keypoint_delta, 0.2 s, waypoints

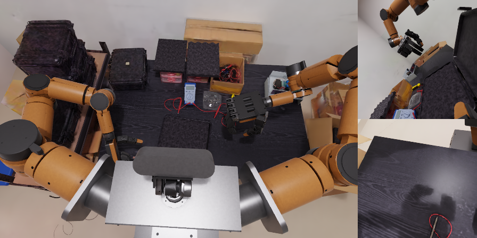R 279 952 380, 15 91 -39, 83 -33 -45, 39, tips -95 -76 147, -98 -117 150, -71 -132 150, -37 -90 43, -19 -109 36. L -186 984 280, 87 37 31, 30 8 -95, 151, tips -96 47 166, -181 206 117, -157 229 112, -37 91 41, -19 109 34. Camera 1194, -1 91 43, 100 1 0

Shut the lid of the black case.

R500500500504499498496502502t500500500i499499500m500500500r500500500l500500501 L495505491498488486519495484i500500500r500500501l500500500
